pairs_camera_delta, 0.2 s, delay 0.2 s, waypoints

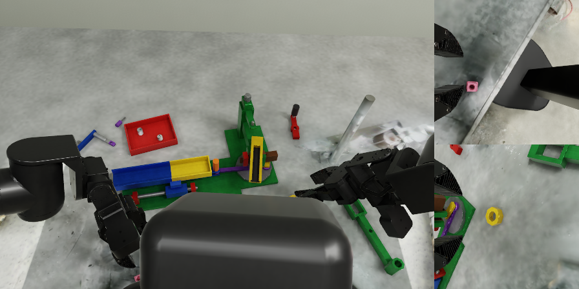R 215 101 816, -38 19 91, -71 57 -42, 55. L -168 244 762, 20 76 62, -86 44 -27, 40. Camera 833, 0 -59 -81

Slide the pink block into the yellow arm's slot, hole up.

R: position x=+0 y=+0 z=+0 rotation rx=-0.3 ry=+0.3 rz=-0.2 grip=+1 | L: position x=-19 y=+12 z=-9 rotation rx=+1.6 ry=+0.1 rz=+6.0 grip=+1
